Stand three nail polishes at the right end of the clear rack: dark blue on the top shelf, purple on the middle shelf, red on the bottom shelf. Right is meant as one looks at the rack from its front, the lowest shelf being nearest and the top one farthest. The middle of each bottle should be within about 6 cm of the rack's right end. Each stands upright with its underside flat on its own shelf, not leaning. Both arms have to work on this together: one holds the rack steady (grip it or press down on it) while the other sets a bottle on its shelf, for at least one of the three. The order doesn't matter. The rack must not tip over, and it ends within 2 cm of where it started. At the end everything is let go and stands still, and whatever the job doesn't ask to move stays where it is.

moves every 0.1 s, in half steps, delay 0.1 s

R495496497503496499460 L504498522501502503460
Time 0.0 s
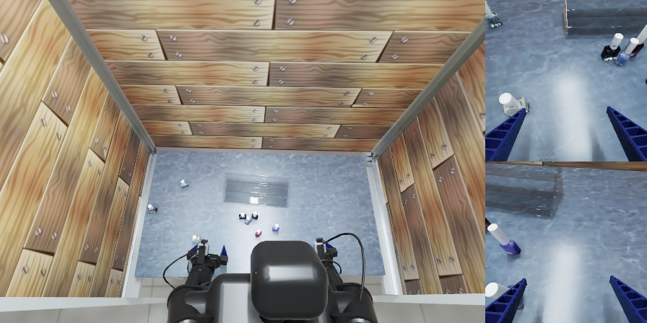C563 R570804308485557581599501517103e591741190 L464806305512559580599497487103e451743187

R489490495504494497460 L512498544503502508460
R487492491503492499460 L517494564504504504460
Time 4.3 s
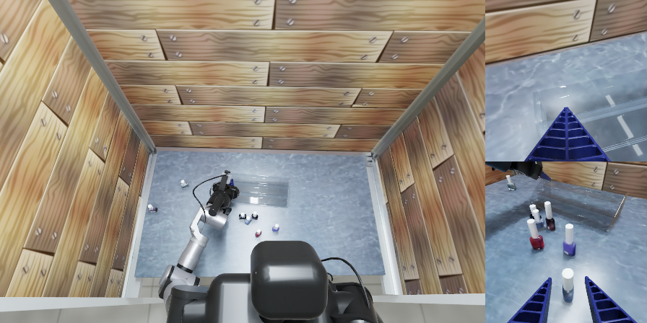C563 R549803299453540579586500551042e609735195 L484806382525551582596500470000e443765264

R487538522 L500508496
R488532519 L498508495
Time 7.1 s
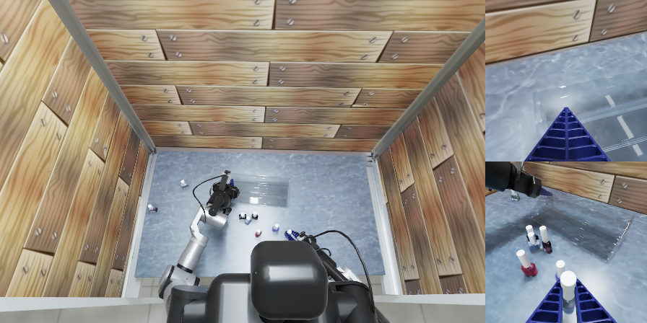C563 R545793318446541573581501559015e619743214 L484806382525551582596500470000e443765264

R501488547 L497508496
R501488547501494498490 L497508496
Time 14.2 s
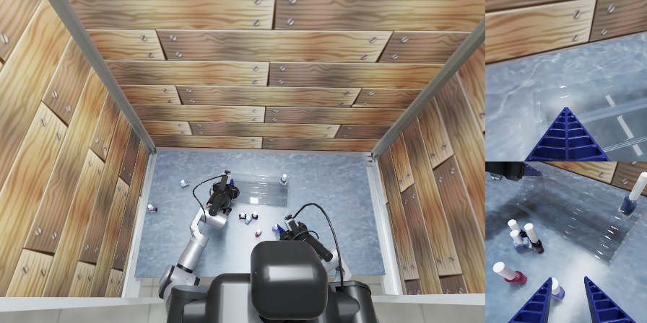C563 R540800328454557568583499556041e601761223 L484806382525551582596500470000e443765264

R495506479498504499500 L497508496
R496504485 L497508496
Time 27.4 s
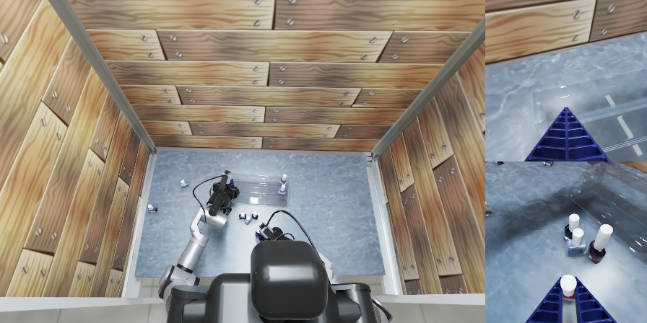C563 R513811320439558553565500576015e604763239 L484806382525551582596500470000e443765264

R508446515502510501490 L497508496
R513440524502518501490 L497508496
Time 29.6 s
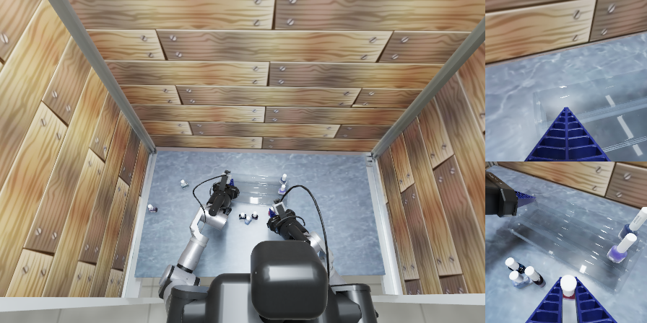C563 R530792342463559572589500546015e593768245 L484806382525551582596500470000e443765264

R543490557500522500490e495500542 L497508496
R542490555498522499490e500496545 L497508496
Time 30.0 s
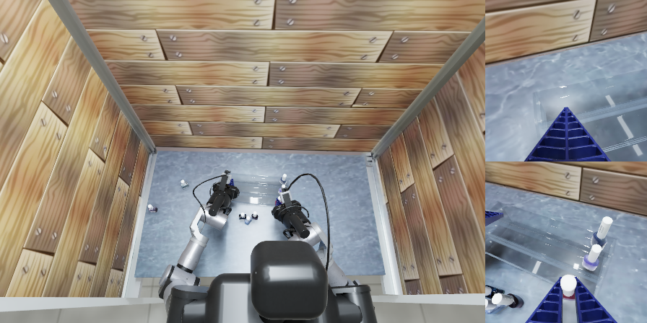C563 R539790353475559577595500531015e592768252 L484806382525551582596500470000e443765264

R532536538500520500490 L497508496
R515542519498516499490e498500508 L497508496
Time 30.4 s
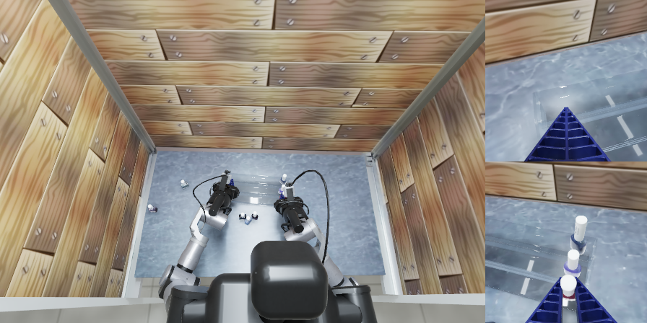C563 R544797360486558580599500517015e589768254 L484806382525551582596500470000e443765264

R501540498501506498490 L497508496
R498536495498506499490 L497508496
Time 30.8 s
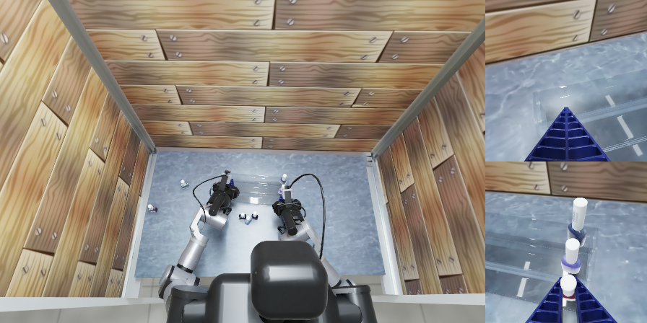C563 R545803360490558581599499512015e587769252 L484806382525551582596500470000e443765264

R498516499 L497508496
R496518498 L497508496
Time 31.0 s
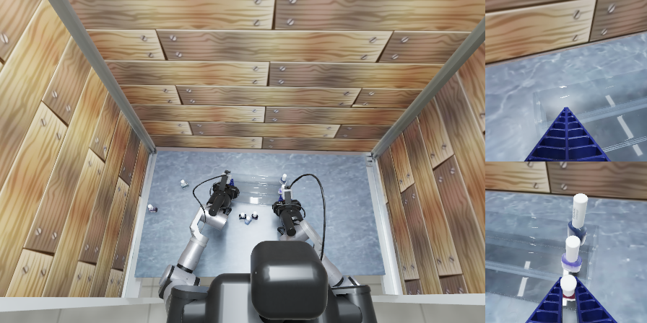C563 R544805360490559580599500512015e590768254 L484806382525551582596500470000e443765264

R501518498 L497508496
R499518497e513496506 L497508496
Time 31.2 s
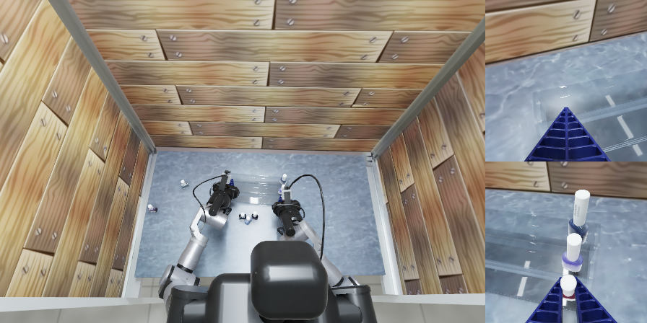C563 R544806360490558581599500512015e590768254 L484806382525551582596500470000e443765264

R499518497e516494508 L497508496
R500514500 L497508496
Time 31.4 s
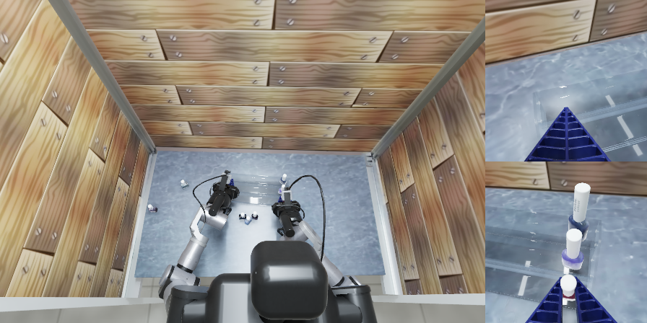C563 R544808360490559580599500512015e591767255 L484806382525551582596500470000e443765264

R498510499 L497508496
R501506498 L497508496
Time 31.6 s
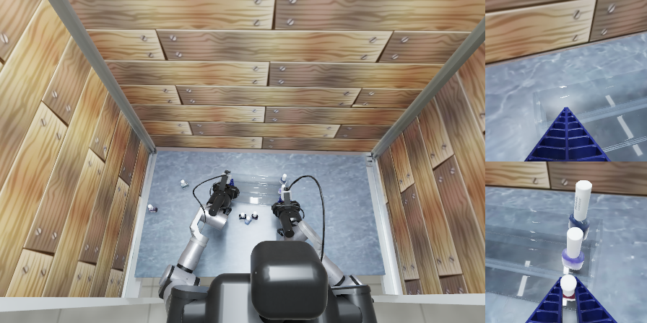C563 R544809360490559580599500512015e592767255 L484806382525551582596500470000e443765264

R499504497 L497508496
R499504497 L497508496
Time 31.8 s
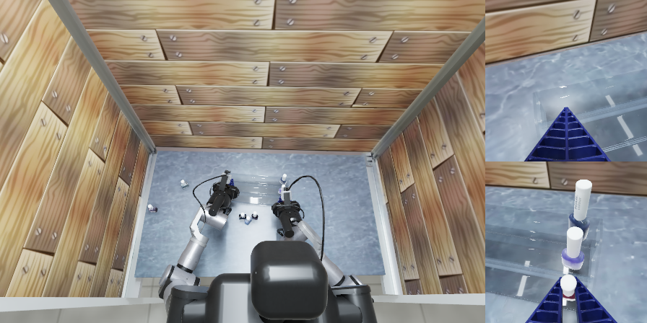C563 R544809360490559581599499512015e592767255 L484806382525551582596500470000e443765264

R499504497 L497508496
R499504497 L497508496
R501504498 L497508496
R501504498 L497508496
R501504498 L497508496
R501504498 L497508496
R501504498 L497508496
L497508496
R501504498499500502517 L497508496
R501504498499500502517 L497508496
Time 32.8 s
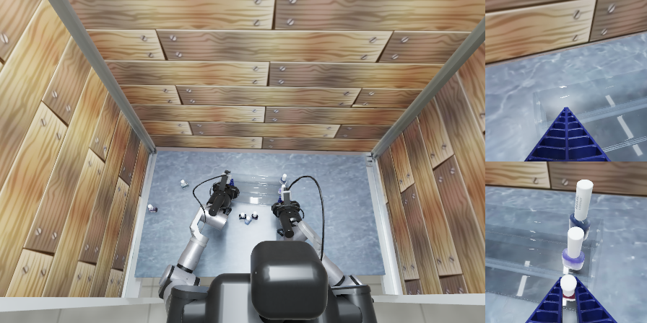C563 R544809360490558581599500512017e592767255 L484806382525551582596500470000e443765264

R501502498500500500513 L497508496
R499494502 L497508496
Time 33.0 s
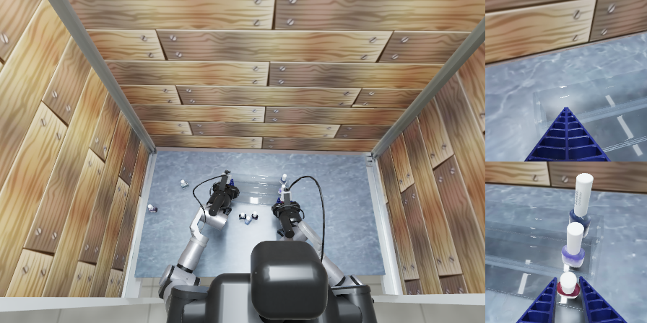C563 R544810360490559580599500512030e592767255 L484806382525551582596500470000e443765264

R499496502 L497508496
R499496502 L497508496
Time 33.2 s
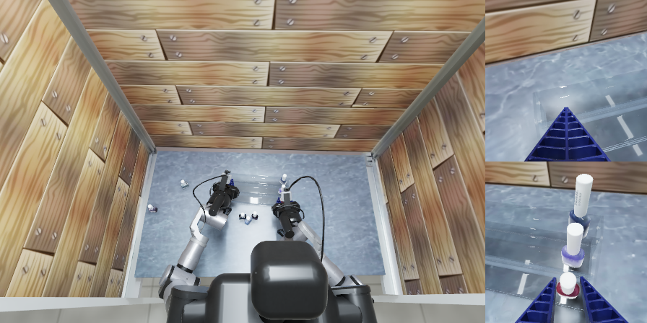C563 R544810360490559580599500512031e592767255 L484806382525551582596500470000e443765264

L497508496
R500476504 L501498503
R498456508 L503486508
R499440515 L504476513501500498540
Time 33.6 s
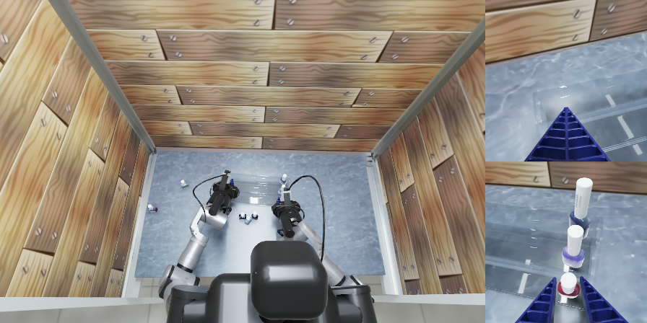C563 R544807360490559580599500513031e592767256 L484806382525552582596500470000e443765264

R500444513 L504468518504500497540
R501452512 L502468519503500499531
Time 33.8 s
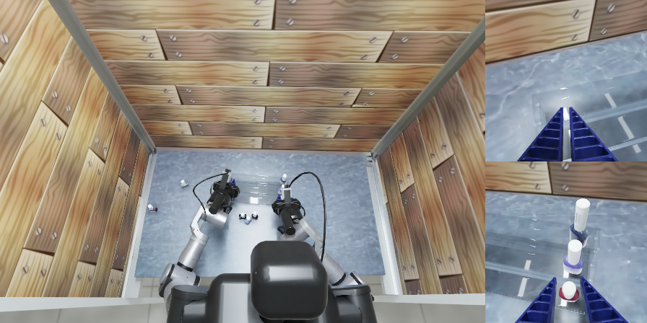C563 R544802361490559580599500513031e592766258 L485805383525553581595500470020e443764266

R500462509 L503470517503500499512
R499454511 L504466520
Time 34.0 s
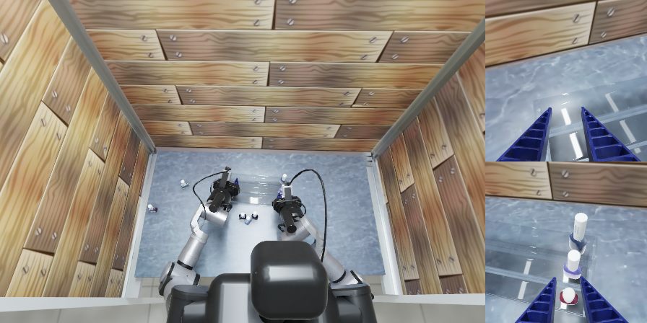C563 R544797362490559580599500513031e592766260 L485803384525553581595500470040e443764267

R498442513e506488537 L504460522
R499458511e507490526 L503468517
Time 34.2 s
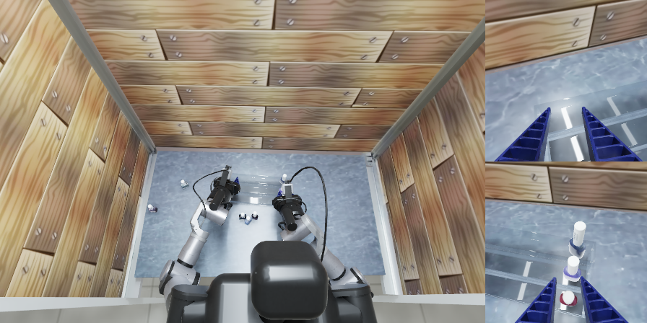C563 R544793362490559580599500512031e592765262 L486801385525553581595500470041e443763268

R502484505 L502480510
L500490504
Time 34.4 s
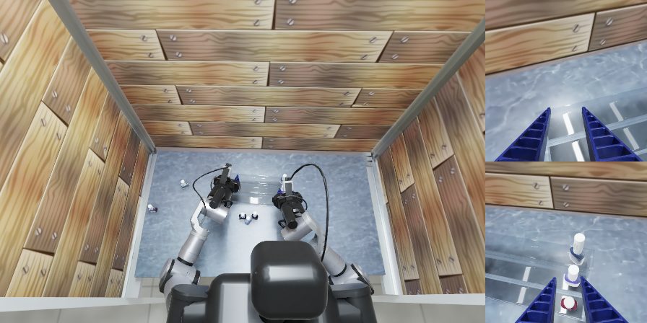C563 R543789363490559580599500513031e593764265 L486799386525552581595500470041e443763269

L500490504
L500490504
L500490504
L500492504
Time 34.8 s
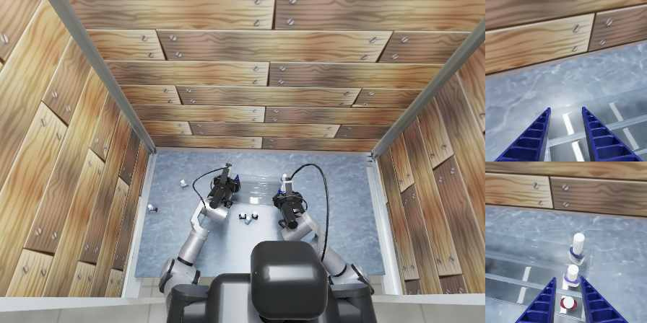C563 R544789363490559580599500513031e593764265 L486799386526552581595500470041e443763269

L500494504
L499496502
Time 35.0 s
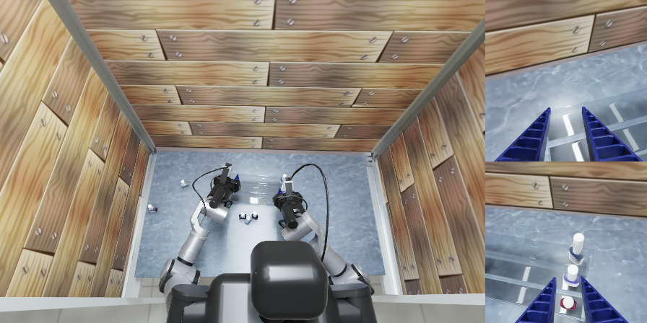C563 R544789363490559580599500513031e593764265 L486798386526552582595500470041e443763270

L499498502
hold
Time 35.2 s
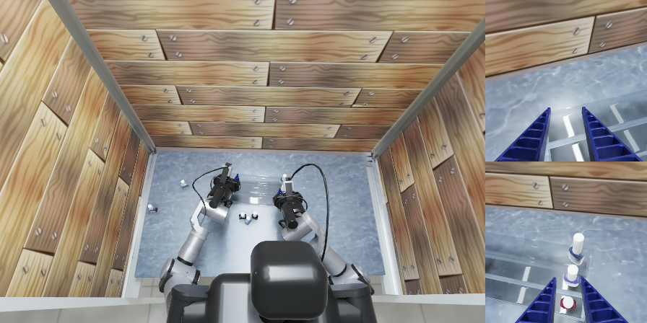C563 R544789363490559580599500513031e593764265 L486798387526551582595500470041e443763270

hold
hold
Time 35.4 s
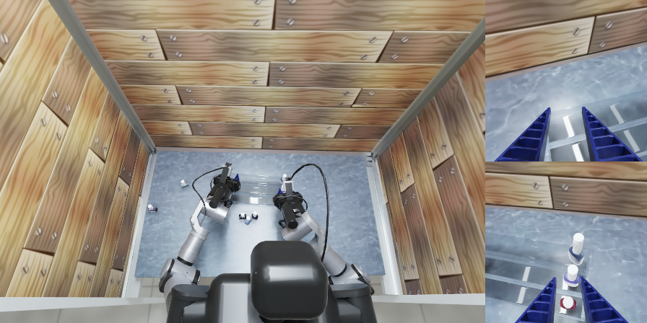C563 R544789363490559580599500513031e593764265 L486798387526551582595500470041e443763270

hold
hold
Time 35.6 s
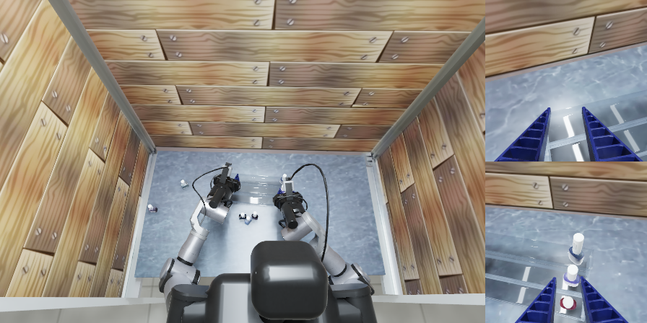C563 R544789363490559580599500513031e593764265 L486798387526551582595500470041e443763270

hold
hold
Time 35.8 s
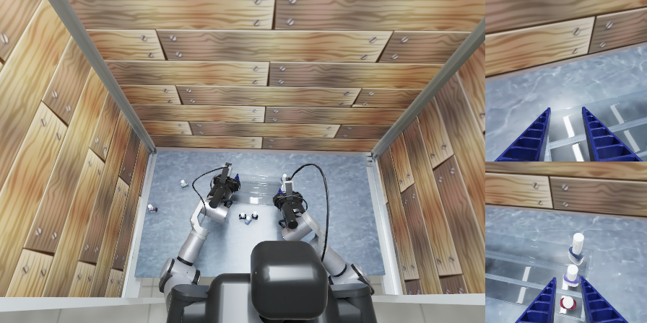C563 R544789363490559580599500513031e593764265 L486798387526551582596500470041e443763270

hold
hold
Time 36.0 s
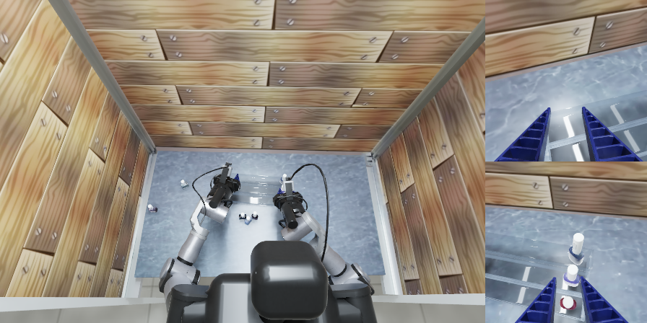C563 R544789363490559580599500513031e593764265 L486798387526551582596500470041e443763270

hold
hold
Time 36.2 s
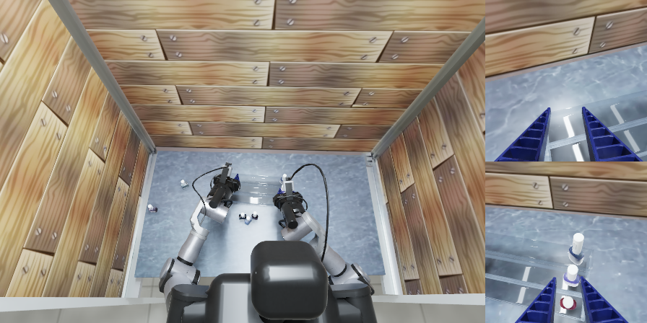C563 R544789363490559580599500513031e593764265 L486798387526551582596500470041e443763270

hold
hold
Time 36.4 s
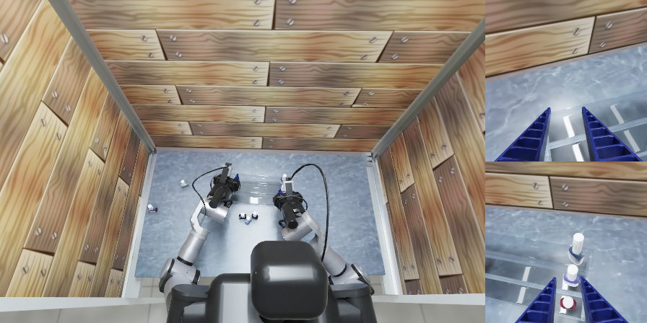C563 R544789363490559580599500513031e593764265 L486798387526551582596500470041e443763270

done
